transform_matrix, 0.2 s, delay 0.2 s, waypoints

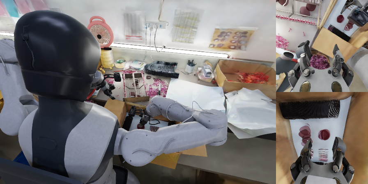R 300 -194 125, 0 40 -92, 100 -2 -1, 73. L 361 18 307, 21 -37 -90, -87 -49 0, 73. Camera -181 -279 935, 68 15 -71, 22 -98 0
right matrix: 0.028 1.000 -0.003 0.300 0.917 -0.025 0.398 -0.194 0.398 -0.014 -0.917 0.125; gripper: 0.073
left matrix: 0.444 -0.870 0.214 0.361 -0.787 -0.493 -0.372 0.018 0.429 -0.003 -0.903 0.307; gripper: 0.073

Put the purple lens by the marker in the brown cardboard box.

right matrix: 0.030 0.999 0.016 0.304 0.890 -0.034 0.454 -0.192 0.454 0.001 -0.891 0.173; gripper: 0.074
left matrix: 0.443 -0.870 0.215 0.361 -0.786 -0.493 -0.373 0.017 0.430 -0.004 -0.903 0.307; gripper: 0.074
